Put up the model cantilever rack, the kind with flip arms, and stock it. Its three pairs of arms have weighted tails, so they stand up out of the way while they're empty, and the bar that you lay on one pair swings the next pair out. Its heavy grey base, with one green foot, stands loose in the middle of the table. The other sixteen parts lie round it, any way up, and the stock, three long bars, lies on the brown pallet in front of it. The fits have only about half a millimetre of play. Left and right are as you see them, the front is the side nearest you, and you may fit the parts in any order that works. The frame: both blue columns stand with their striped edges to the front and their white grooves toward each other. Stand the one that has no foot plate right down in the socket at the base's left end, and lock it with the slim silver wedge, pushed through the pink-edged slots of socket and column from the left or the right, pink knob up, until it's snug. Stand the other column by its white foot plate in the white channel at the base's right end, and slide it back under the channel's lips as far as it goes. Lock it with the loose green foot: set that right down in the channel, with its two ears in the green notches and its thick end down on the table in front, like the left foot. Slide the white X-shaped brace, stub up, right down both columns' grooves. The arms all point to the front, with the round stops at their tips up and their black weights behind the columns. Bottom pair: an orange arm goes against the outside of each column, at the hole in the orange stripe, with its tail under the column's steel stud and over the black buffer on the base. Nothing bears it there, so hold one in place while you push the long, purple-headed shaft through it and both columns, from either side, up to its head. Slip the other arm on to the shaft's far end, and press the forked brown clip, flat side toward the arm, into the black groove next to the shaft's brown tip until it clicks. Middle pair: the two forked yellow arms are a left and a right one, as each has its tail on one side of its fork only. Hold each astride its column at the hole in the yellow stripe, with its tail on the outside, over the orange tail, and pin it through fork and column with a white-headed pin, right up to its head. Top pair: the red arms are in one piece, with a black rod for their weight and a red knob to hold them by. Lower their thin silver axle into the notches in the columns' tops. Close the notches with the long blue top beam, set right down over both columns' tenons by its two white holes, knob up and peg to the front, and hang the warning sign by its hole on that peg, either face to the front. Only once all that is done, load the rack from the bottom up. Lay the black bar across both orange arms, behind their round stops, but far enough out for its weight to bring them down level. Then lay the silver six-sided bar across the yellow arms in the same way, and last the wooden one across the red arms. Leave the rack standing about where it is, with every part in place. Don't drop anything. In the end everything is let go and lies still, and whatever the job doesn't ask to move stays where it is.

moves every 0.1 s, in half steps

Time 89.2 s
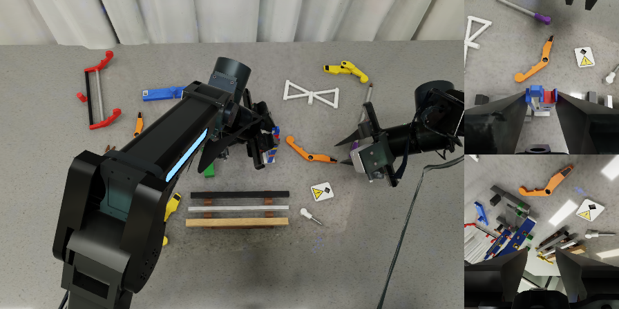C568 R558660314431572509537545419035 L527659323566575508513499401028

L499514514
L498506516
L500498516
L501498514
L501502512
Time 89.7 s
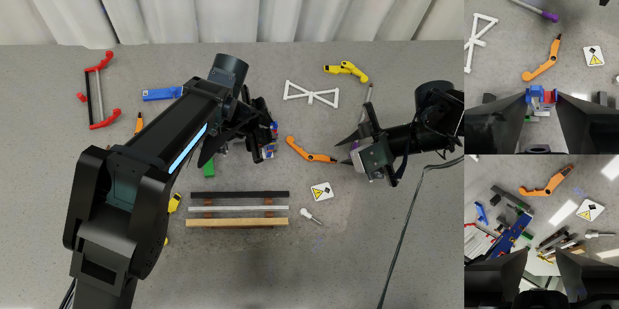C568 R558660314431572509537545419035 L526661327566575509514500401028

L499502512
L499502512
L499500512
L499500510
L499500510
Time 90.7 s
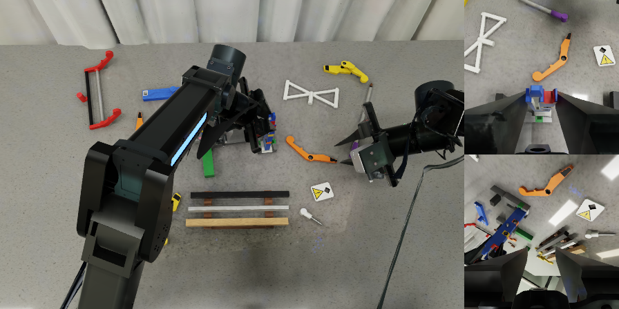C568 R558660314431572509537545419035 L526662332566574508513499401028

hold
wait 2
L500500500
hold
L500500500500500500514
L500500500500500500514
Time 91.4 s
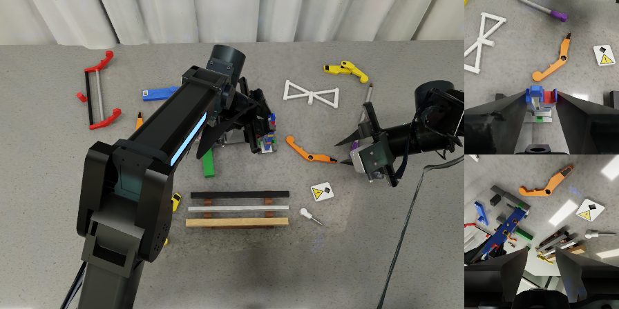C568 R558660314431572509537545419035 L526662332566574508513499401034

L500500500500500500511
hold
hold
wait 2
R496504502498508502500 L502482500
R490506501493514505500 L502466500
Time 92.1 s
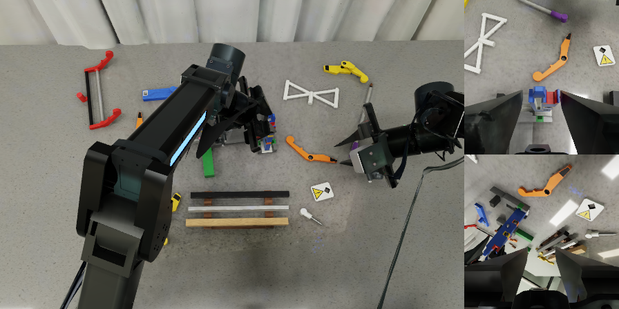C568 R558660314431572510535545418035 L526662332566574508513499401040

R483510506491524511500 L498450496
R477510508489530513500 L493438493
R475512510488534515493 L475438488
R475512512488538517493 L456448482
R477512514488536515492 L436474476
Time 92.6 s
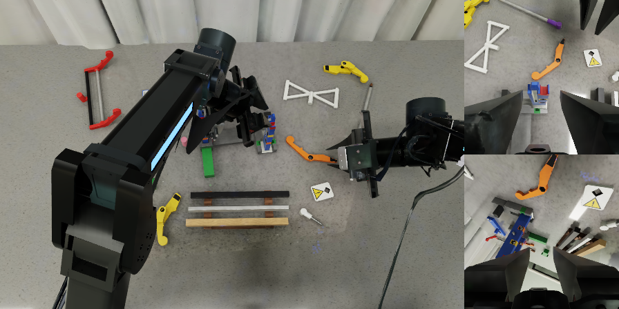C568 R553664314428567521508537407028 L520650330566574508513499401040

R478508516489532513500 L430490473500502500500
R481506514491526511500 L434496475
R483506510493526511500 L436500476502504500500
R483506510493526511500 L434504475
R483506512493526509500 L430510475502506500500
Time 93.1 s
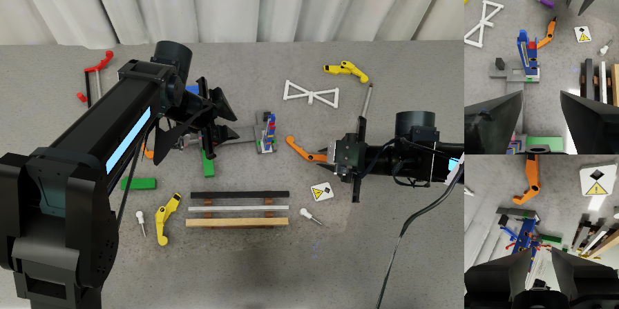C568 R549667314428563530485528405025 L503652324566575507512498401040

R489502513497518506500 L455504484
R491504513497518506492 L457506484
R491508511495522508492 L450510479
R487510511493526507495 L430516479
R491508511496518504500 L453508485
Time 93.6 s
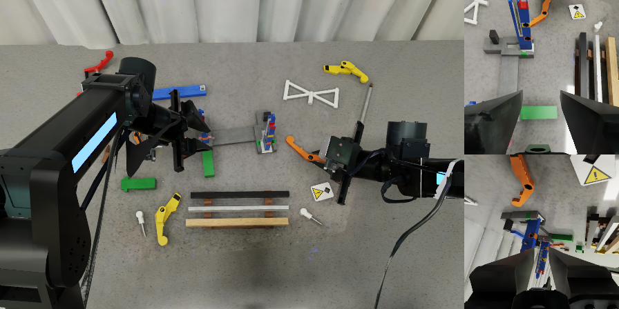C568 R546668315430560538468521407018 L490656320566575506511498401040

R491508513495518506500 L459508486504504500500
R491512509493522507500 L450514481504506500500
R487514509493526507500 L432522477
R491510509496518504500 L453514483
R491508513495520506492 L460516482
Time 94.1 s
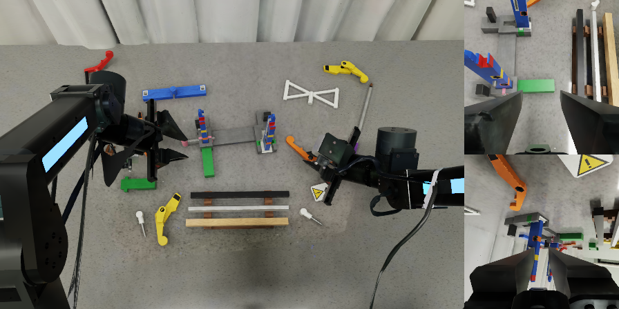C568 R543670316433559544454513412016 L478660316566574506509500400040

R491512511493524507492 L450526479500504500500
R487514511493526507500 L432534475
R493508511498518504500 L456524480
R493506511497520506500 L460522480
R491510511495524508500 L450528479498504502500
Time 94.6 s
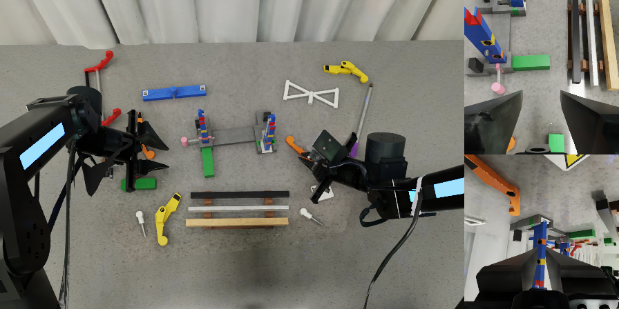C568 R540673317437559551440505420009 L467666313567574506508501400040

R487512511493526507500 L432536475
R493506511497518506500 L454524481
R493506511497520506500 L457522484500504502500
R491510509495524508500 L449528483
R487512509493526507500 L434538477498504502500
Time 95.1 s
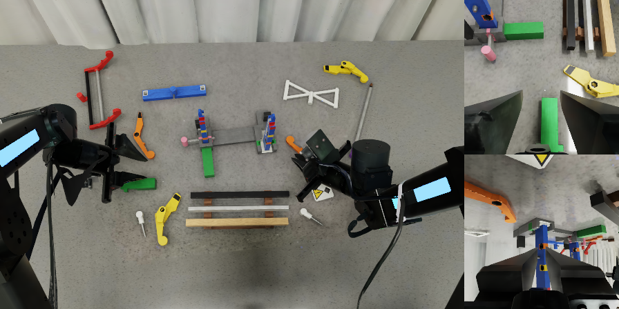C568 R538675318441558556429497429009 L455672310567574505507500400040

R493506511497520506500 L455524484
R493506513495524506491 L459524484
R489512513493530509491 L451530485
R489512509495526508500 L453528483
R489512511493530509500 L477512488
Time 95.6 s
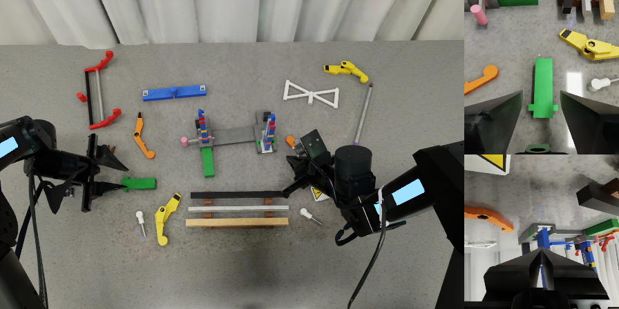C568 R534678319449560562417486446000 L442679307567575504506500400040

R485512515491536511500 L499500494
R481516514488542515500 L503498494
R483518514488544515500 L503500494
R484520517488544515500 L503500494
R484520517488544515500 L503500494
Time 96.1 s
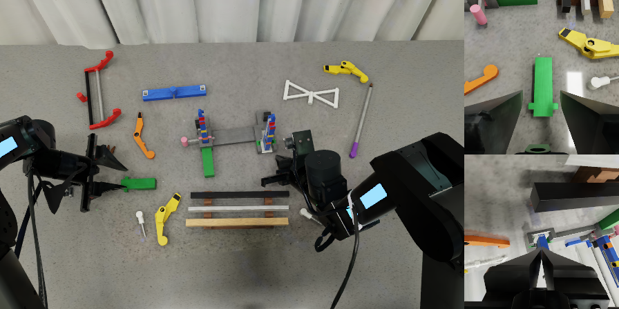C568 R528683321461562568408471474000 L442679307567574504506500400040

R493512511493530509500 L503500494
R497512508493526505500
R497514510493524505500
R495516508493524505500
R499512506496518504500
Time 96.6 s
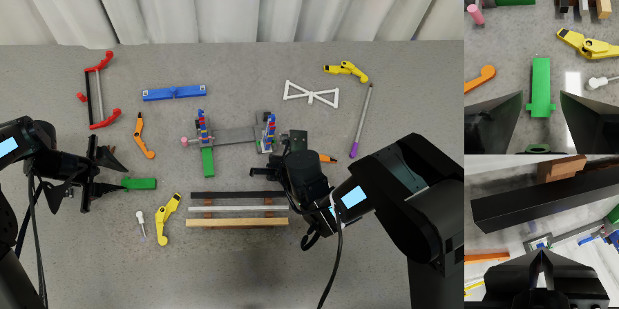C568 R525685323469564570407464491000 L443680306567575503505499400040

R501512508498516502500
R499512510500514500500
R499512510500514500500
R499512510498514500500
R503508506500510500500
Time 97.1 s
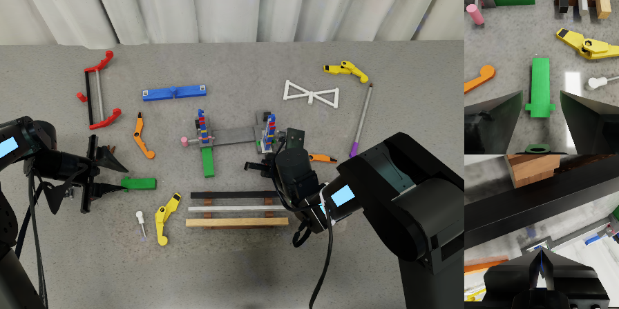C568 R523688325473566570408461502000 L443680306567575503505499400040

R506506503
R508504501
R508500503
R506500505
R506498505
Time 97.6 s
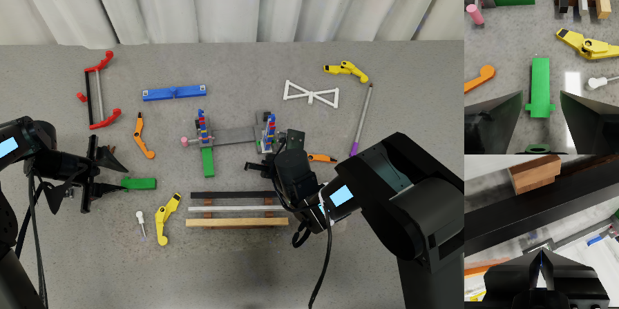C568 R523688325474566570408461503000 L443680306567575503505499400040

R504498504
hold
hold
hold
hold
R501500506
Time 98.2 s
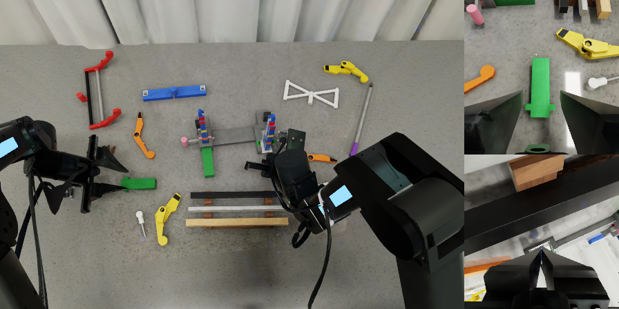C568 R524688326475565572408461503000 L443680306567575503505499400040

R501500514
R500502516
R501504512
R501504514
R498504520
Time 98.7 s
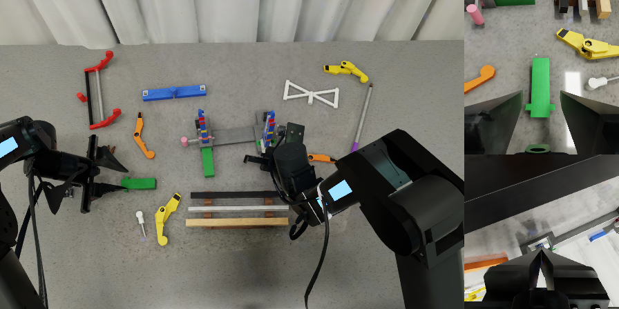C568 R524688330476565572408462503000 L443680306567575503505499400040

R498504518
R499504514
R499504512
R499506510
R499506508
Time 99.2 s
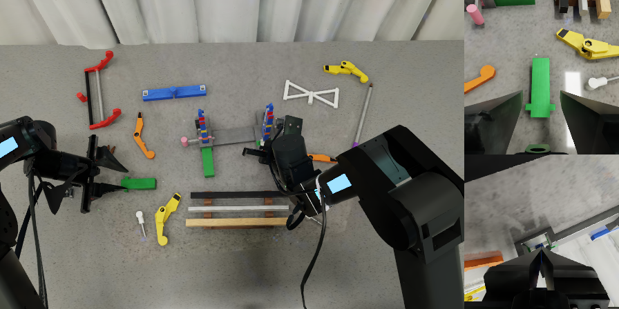C568 R523688334476565572408462503000 L443680306567575503505499400040

R501504510
R501502510
R501504510
R499504506
R500500504
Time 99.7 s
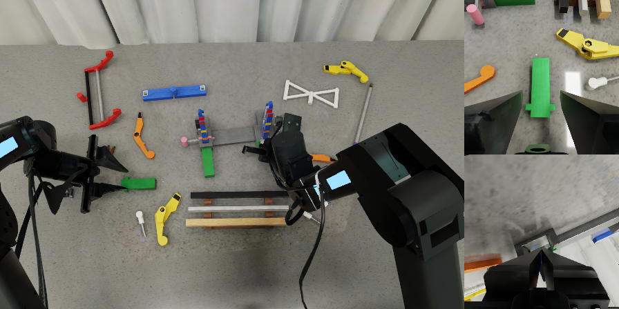C568 R523689335476566571407462504000 L443680306567575503505499400040

R502498504
R502498504
R502496504
R502496504
R502498504
R502498504
R502496504
R500498504
R500498504
R500498504
R500496502
R502494484
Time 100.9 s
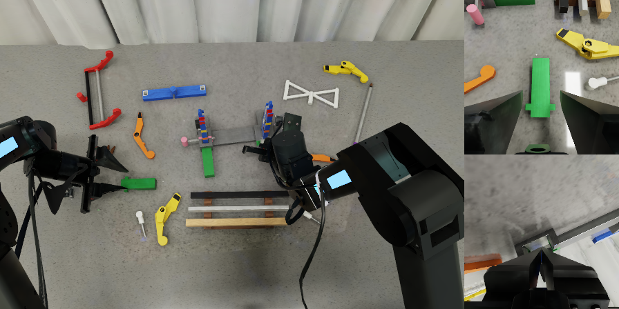C568 R523689335475566571408462503000 L443680306567575503505499400040

R505492466
R504482454502496496514
R501474452507488493507
R500460456515482487506
R500452458520478484500
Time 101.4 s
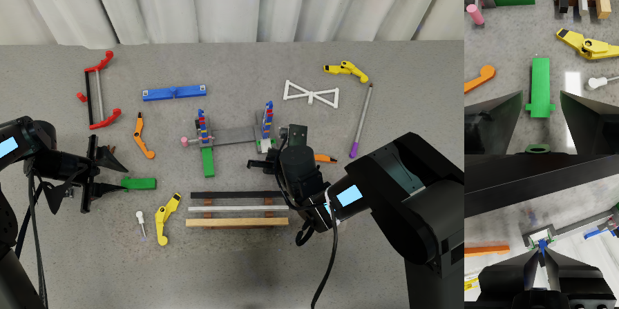C568 R525683326474562574406467495008 L443680306567575503505499400040

R496448459524474482510
R496446461526472480508
R496446463526470478512
R493446465526470478508
R491446465526468480511
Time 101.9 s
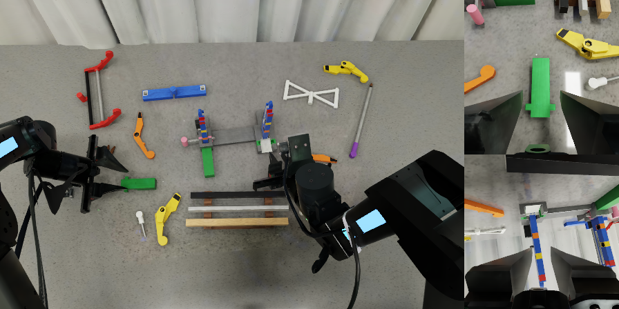C568 R526671319468551580405484473023 L443680306567575503505499400040

R492448463524468480508
R493448465524470480511
R495450467524470478507
R495452467524470478506
R493452465526468478500
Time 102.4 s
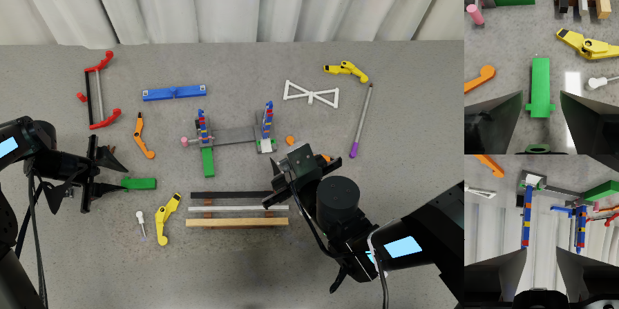C568 R526657312457539582414510451038 L443680306567575503505499400040

R493452465526468480500
R493450467524468480500
R491450467524470480500
R491456465522470478500
R494464463520470478500
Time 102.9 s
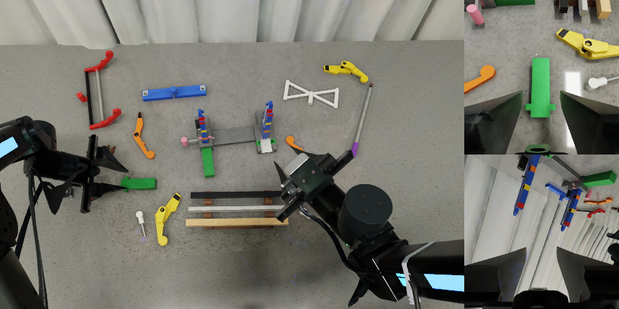C568 R526645307447528580427532440039 L443680306567575503505499400040

R493466465520470478500
R493486473509478487500
R492504483501488494500
R493512487494494497500
R493510487494496499500
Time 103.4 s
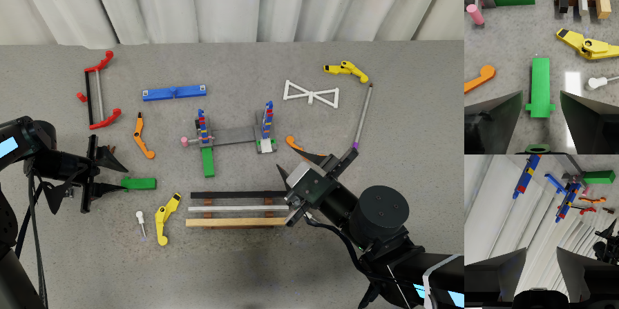C568 R526639304441525576438545436039 L443680306567575503505499400040

R495510487494496499500
R495508489496496500500
R495504491
R497502494
R498502496
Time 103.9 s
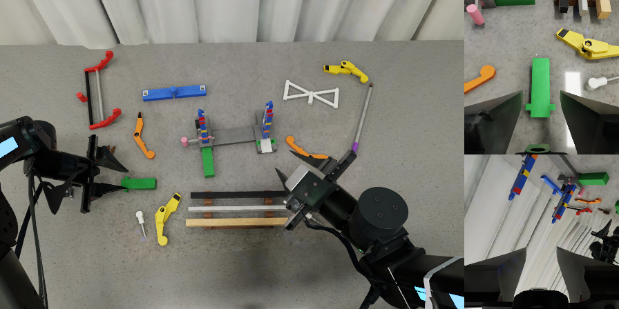C568 R526640303439527575439544434039 L443680306567575503505499400040

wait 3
L504512502
L508522503500502500500
L508524503
L508526501
L504522502
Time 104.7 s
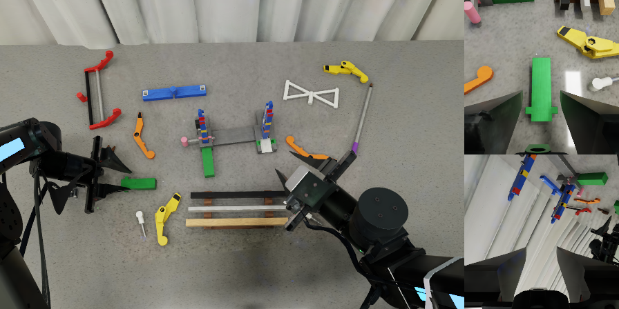C568 R525641303439527575439544434039 L444682306566575503504500400040

L506524501
L506524501
L506522501
L504522500
L504518500
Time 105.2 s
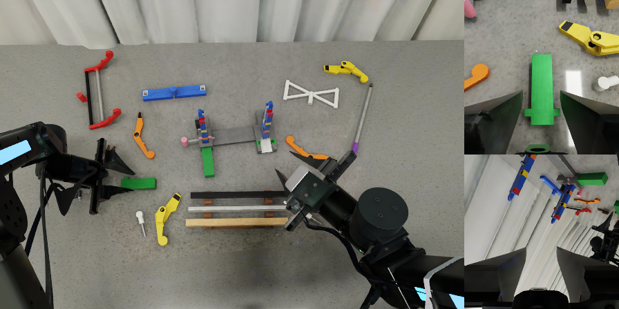C568 R525641303439527575439544434039 L445686306566575503504500400040

L504514498498500498460
L504508498498500498460
L502506500500500498475
L502506500500500500477
L502506500500500500477
L502506500500500500477
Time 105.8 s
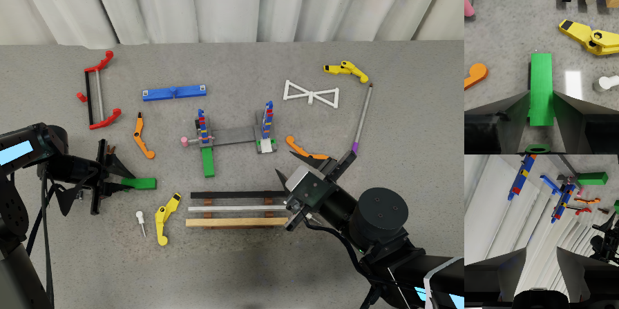C568 R525640303439527575439544434039 L445687306567575502504500400024

L502506500
L500506500
L500504500
hold
L498504500
L498504500
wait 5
R482506504 L502484500
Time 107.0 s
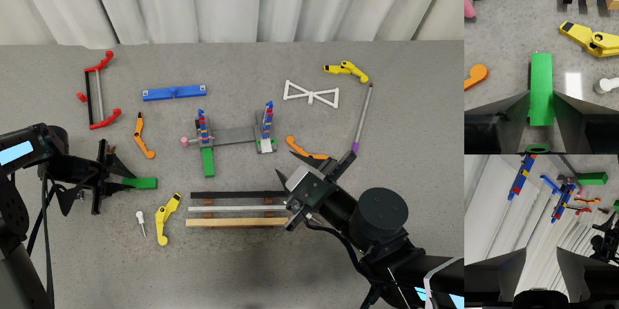C568 R525641303439527574439544434039 L445687306567574503504500400024

R465512509 L506466503502502500490
R448520515 L522448506508510503490
R442522520 L535430509514514501490
R456516516 L535434509512510497490
R456518518 L541438510514512497490
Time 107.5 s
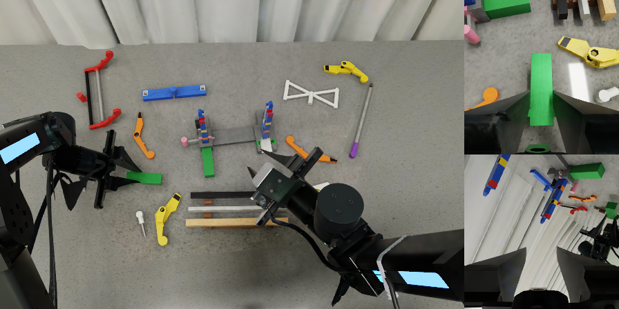C568 R513644305438527573440544433039 L450680308562578501495505400024

R446522523 L549438511516516498490
R448522519 L551436517518518498490
R462520520 L555436517520520498490
R466518523 L555436515522520500490
R474514518 L547442515518518500490
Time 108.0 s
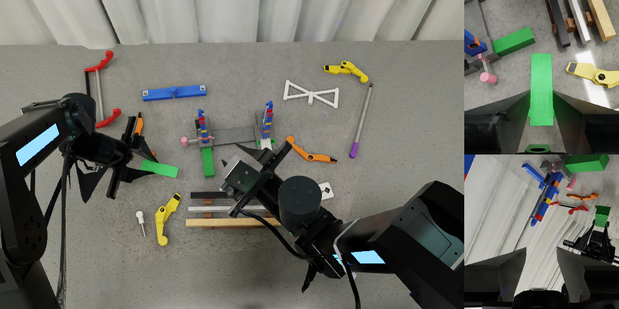C568 R500649311438526574439544434039 L462671311558581501477518404024

R489510509 L551440515520518500490
R502510504 L553438515522520502490
R506510503 L549442515520518498490
R506510501 L551444515518520498490
R506506503 L553440517520522500490
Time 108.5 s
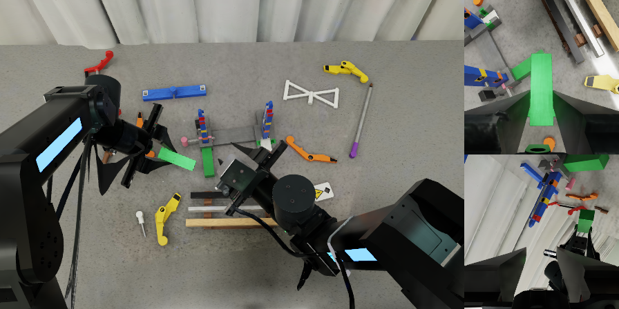C568 R499649311438526574439544434039 L471664313555584502462527411024

R504506502 L547442515518518500490
R504506502 L547442513518518498490
R504504500 L541448512518516500490
L543446512518518500490
L533454509514514497490
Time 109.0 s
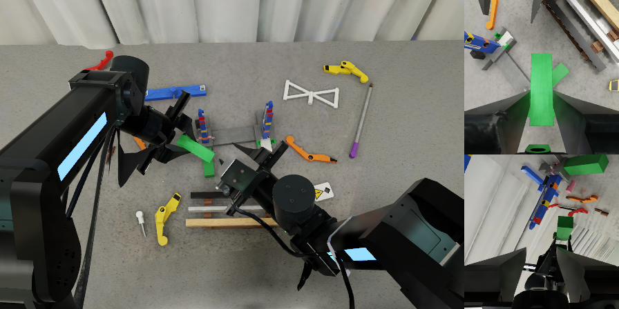C568 R499650311439527574439544434039 L483656317550586505446536424024

L523460506510510497490
L522460506508508497490
L523458506511510495490
L522460504509508495490
L518464504509506495490
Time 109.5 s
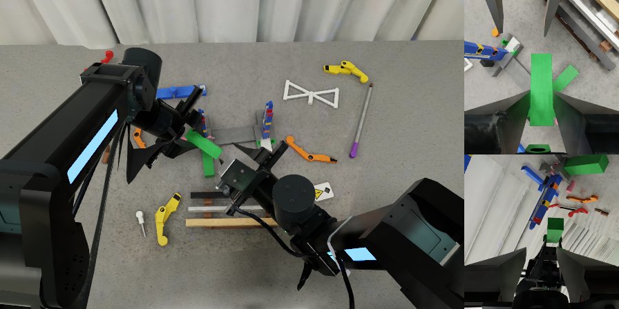C568 R499650311439527575439544434039 L486654318549587506441538429024

L518464504509506495490
L518464506509508495490
L517464508509508495490
L512468503507504493490
L508474499503502492490
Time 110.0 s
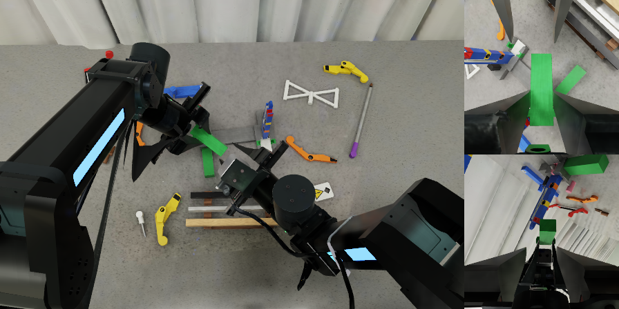C568 R500650311439527575439544434039 L489652319548587508437540433024

L504474500503502492490
L504474500503502492490
L504474500503502492490
L504474500503500492490
L504476500503500494490
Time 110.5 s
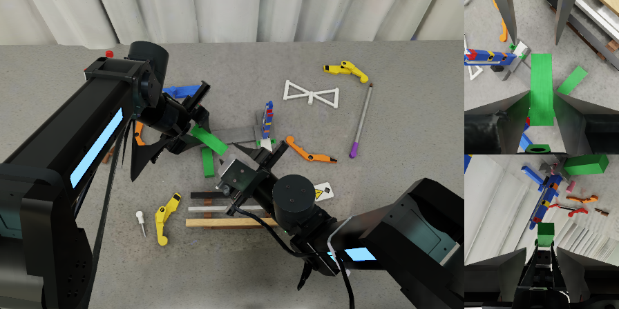C568 R500650311439527575439544434039 L490650319549587508438542434024

L502486502
L502494500
hold
hold
hold
R489504511
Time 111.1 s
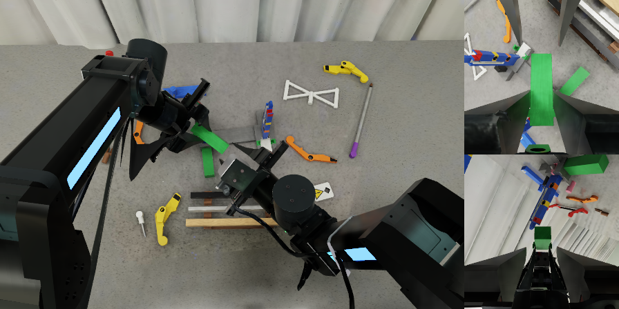C568 R499650312439527575439544434039 L490649319550586508438543434024

R480510518500500502500
R485514515
R487514511
R487508513
R487510511
